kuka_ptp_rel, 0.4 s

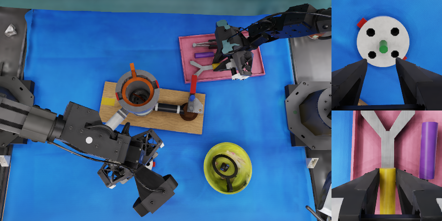R joints -42 7 49 60 29 -103, 155 -171 20, -10 48 -87, 98 18 -1, 16. L joints -16 16 11 -7 55 37, -139 60 83, -12 -8 -99, -64 77 2, 30. Camera -129 7 668, 21 -3 -98, 1 -100 3

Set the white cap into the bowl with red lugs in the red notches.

R: GRIP(0.0)
L: PTP_REL {A1 -0.18, A2 0.40, A3 0.12, A4 -0.04, A5 -0.71, A6 -0.16}
